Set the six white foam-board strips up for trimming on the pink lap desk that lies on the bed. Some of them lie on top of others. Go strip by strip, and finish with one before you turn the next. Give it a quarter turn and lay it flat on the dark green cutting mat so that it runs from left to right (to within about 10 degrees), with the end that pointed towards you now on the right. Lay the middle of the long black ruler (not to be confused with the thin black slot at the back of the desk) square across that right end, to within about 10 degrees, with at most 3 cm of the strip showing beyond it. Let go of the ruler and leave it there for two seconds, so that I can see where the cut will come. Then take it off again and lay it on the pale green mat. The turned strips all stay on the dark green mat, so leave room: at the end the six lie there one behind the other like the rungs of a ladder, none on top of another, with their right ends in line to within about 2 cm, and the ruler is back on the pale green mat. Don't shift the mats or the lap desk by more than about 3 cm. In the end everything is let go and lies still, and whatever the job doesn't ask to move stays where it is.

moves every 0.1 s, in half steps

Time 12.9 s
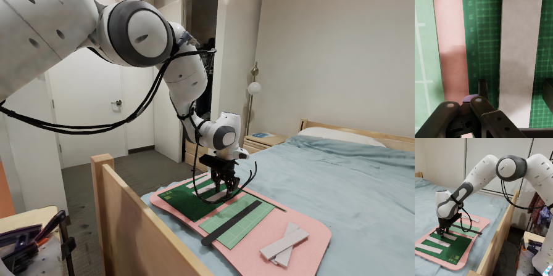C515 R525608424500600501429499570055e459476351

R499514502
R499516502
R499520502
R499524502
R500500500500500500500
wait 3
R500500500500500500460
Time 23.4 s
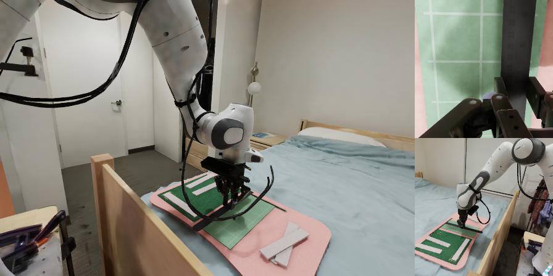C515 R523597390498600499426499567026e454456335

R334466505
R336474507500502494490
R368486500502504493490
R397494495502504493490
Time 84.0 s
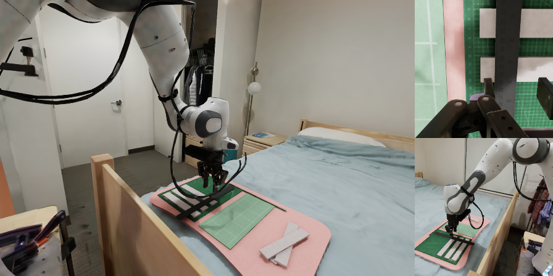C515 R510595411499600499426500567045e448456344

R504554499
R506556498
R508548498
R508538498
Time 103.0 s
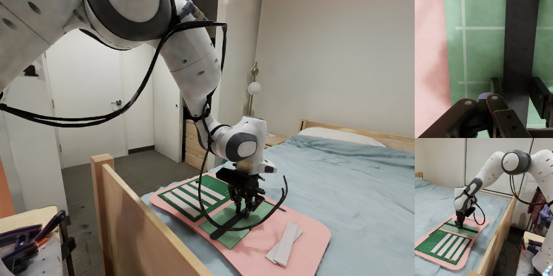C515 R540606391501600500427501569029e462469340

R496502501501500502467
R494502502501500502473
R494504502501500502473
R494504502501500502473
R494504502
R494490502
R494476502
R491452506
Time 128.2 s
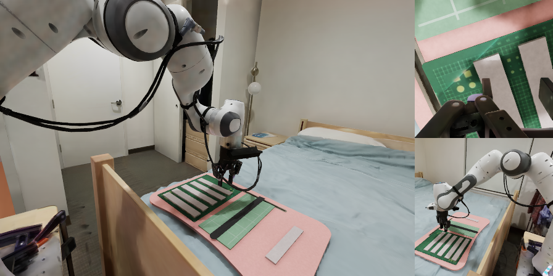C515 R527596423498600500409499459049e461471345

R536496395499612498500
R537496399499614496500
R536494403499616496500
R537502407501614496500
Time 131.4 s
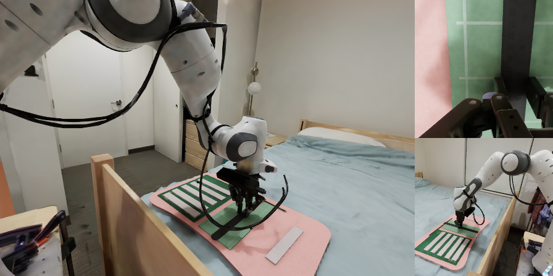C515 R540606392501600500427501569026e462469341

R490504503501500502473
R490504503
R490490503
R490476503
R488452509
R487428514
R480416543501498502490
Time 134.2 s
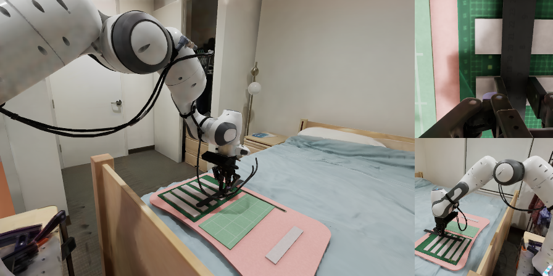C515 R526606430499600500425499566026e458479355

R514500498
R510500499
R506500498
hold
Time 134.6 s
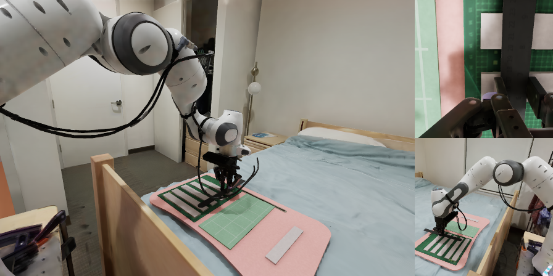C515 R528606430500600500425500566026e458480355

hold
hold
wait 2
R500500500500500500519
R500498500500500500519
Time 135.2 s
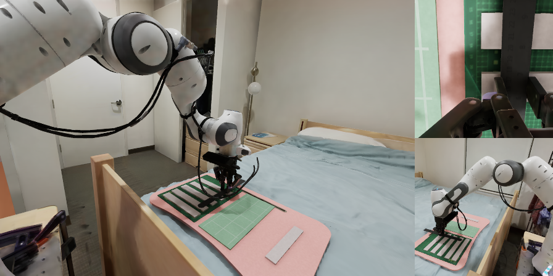C515 R528606430500600500425500566030e458480356

R500492500500500500519
R498484501500500500512
R496466501
R495448503
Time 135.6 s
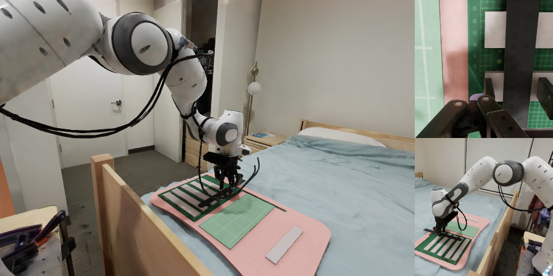C515 R529606429501600500425501566045e457479355

R492434502
R489422499
R484426494
R478434489497500505500
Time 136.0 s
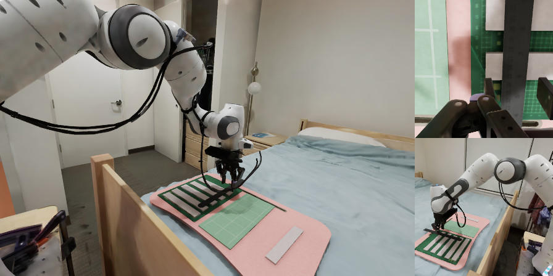C515 R531599431503600501425501566045e457477355

R476452488498500507500
R474466486498500507500
R474476486498500507500
R472480487498500507500
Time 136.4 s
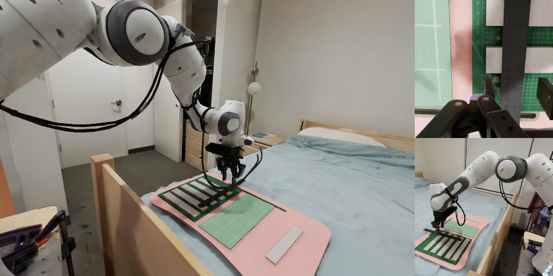C515 R531596431503600501425501566045e456475354

R472480487498500507500
R474480486498500507500
R474480488498500507500
R480482493
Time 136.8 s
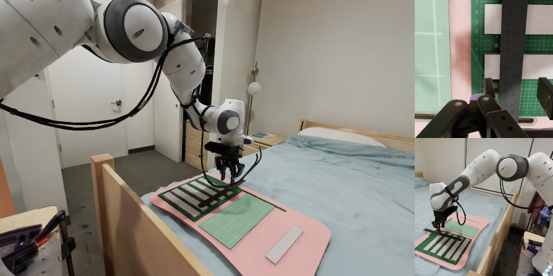C515 R529595430501600499425501566045e455474354

R486488495
R493496498
hold
R501506502
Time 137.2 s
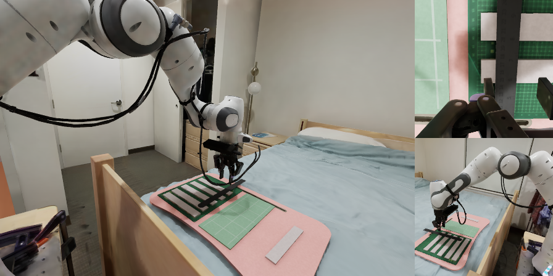C515 R527593429500600499425501566045e455472353

R503506503
R503504505
R504504507
R504504507
R503504505
R505504505
R505504505
R505504505
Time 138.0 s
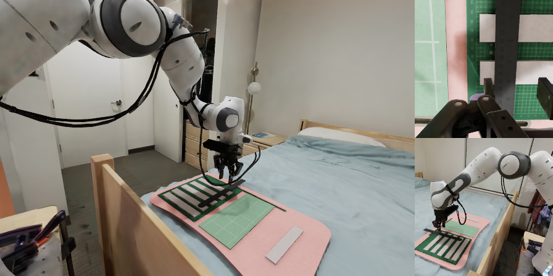C515 R527593429499600499425500566045e455472353

R505504505
R505502505
R505502505
R505502505
R505502503
hold
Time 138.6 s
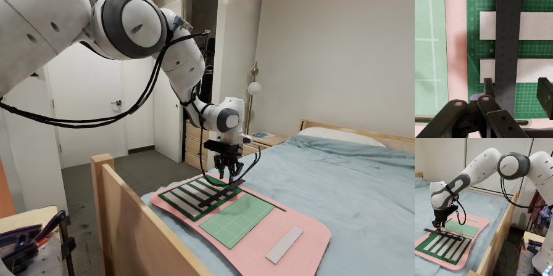C515 R528594429499600500425500566045e455473353

hold
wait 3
R499508498
R499518498
R499534498
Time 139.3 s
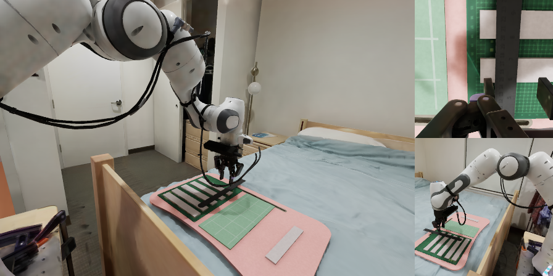C515 R528595430499600500425500566045e456473353

R499548496
R499554496
R499556496499498498500
R501546498
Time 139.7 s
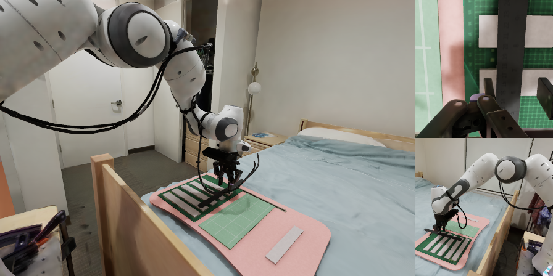C515 R527602429499600500425499566045e457476354

R503536497
R504520499
R506510498
R506502498
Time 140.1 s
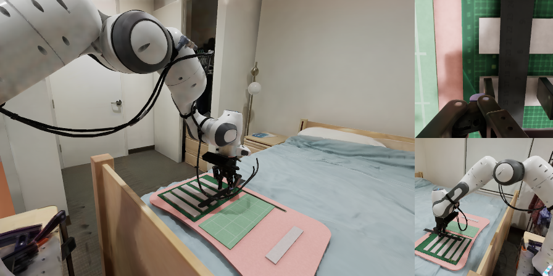C515 R527606429499600501425499566045e458479355

R504500499
R503500497
R503502497
hold
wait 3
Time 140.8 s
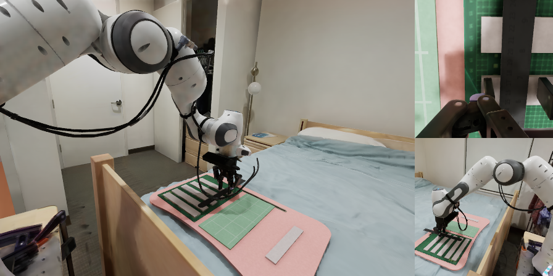C515 R527606429499600500425499566045e458479355

R500500500498500499460
R500500500498500499460
R500500500500500500460
R498502499500500500467
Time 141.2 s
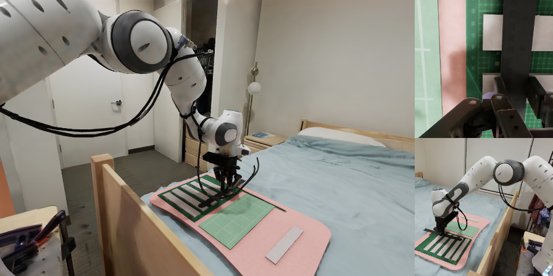C515 R528606429500600500424500566026e457479355

R498504499500500500473
R498504499500500500474
R498504499500502500474
R498504499
R498490499
R498476499
R500454492
R502430485
R510420452
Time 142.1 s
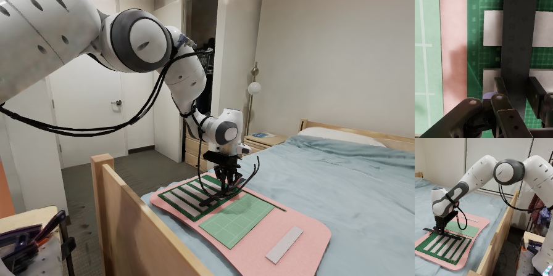C515 R529604430501600501424501566026e457478354

R516416415
R523434370497504505490
R525450340497504505490
R525464330
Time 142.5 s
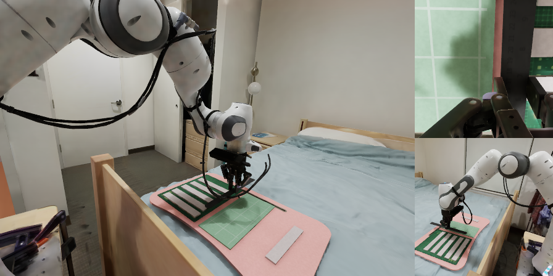C515 R536598414501600500427501568026e458471348

R522472335
R510482367501502502490
R502490398
R490504441
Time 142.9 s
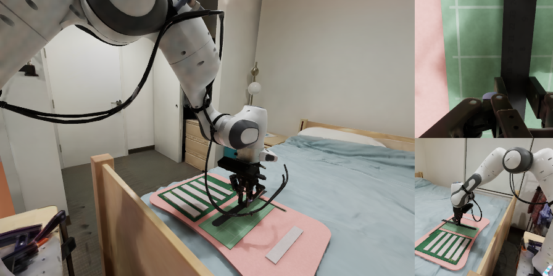C515 R541599394501600498428502569026e460467340

R484516471
R482522488
R486528495
R491526498
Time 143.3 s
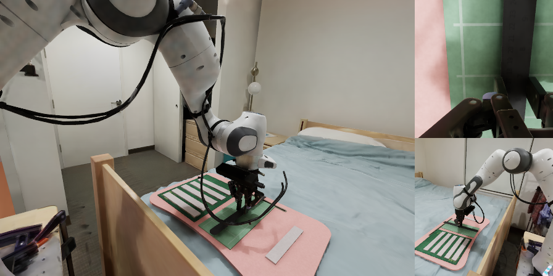C515 R539603392500600498428501569026e461467340

R496522499
R498512501
hold
hold
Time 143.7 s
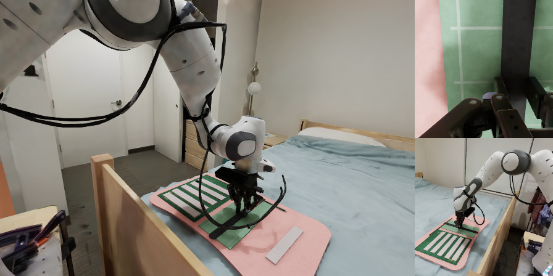C515 R539606392500600498428501569026e462469340

hold
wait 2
R498498501502498501530
R498498501502498501530
R498488501502500501529
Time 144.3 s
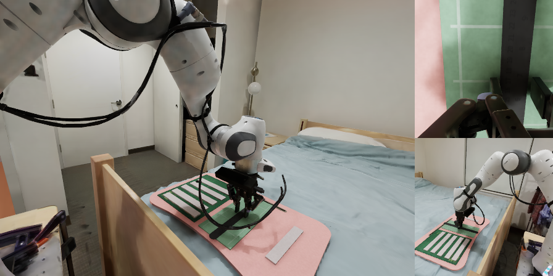C515 R539606392500600499427501568039e462469340

R498476499502502499522
R504454493500502500512
R507432486
R528424459501504502500
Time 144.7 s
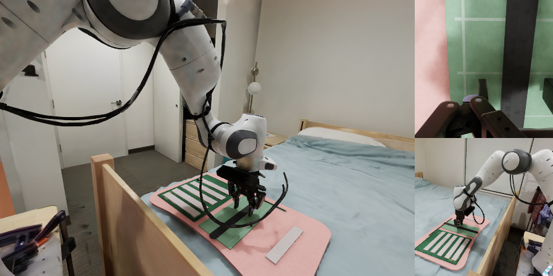C515 R541603392502600500427501568055e462468339

R544424434499506504500
R565442404499508504500
R583460386497508505500
R591486382498508507500
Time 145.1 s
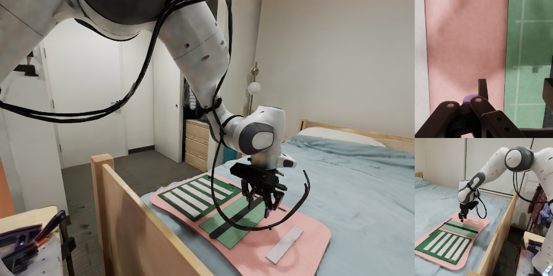C515 R552596379503600500428502570055e463465334

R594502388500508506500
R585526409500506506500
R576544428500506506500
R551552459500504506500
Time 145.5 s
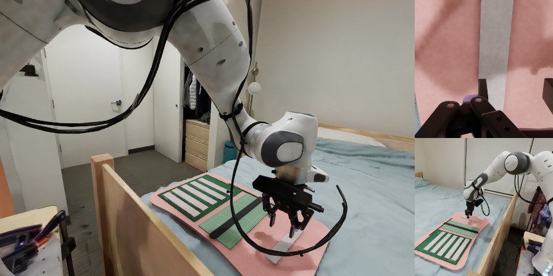C515 R564600363502600500430502572055e468470328

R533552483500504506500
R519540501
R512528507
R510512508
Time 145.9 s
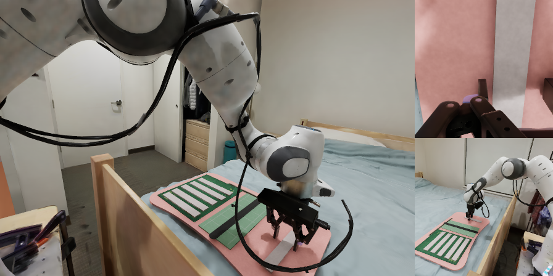C515 R566607361501600500430501572055e472476328

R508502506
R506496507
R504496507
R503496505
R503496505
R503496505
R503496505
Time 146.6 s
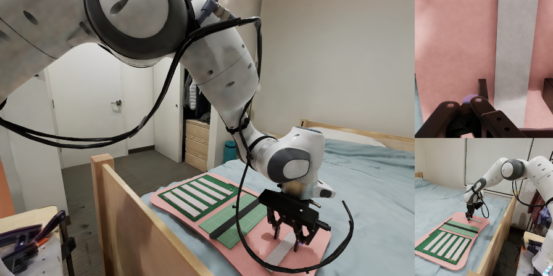C515 R567608361501600500431501572055e473477328

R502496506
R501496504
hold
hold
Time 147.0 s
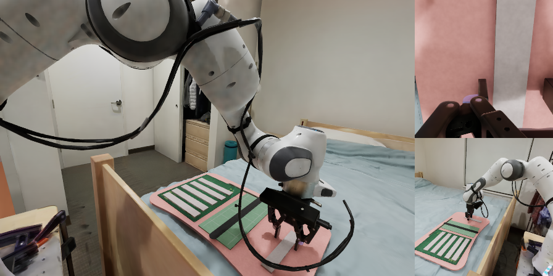C515 R567607362500600500431500572055e473478328

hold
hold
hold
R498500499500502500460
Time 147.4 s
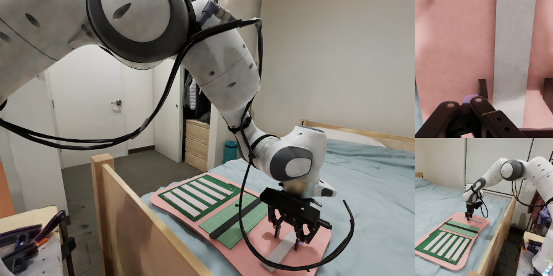C515 R567607362500600500431500572055e473478328

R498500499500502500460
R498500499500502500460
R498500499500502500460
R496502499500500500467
